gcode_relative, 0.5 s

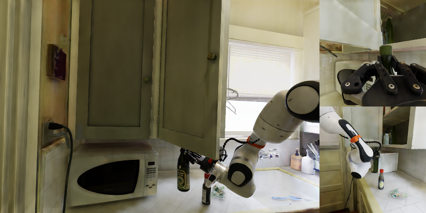R 709 -54 303, 83 42 37, 46 -89 -3, 31. Camera 89 516 529, 84 -55 0, -54 -84 5

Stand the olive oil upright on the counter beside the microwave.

G91 G1 X-1.7 Y18.0 Z-69.7 A-0.1 B0.0 C-3.3 S0.3
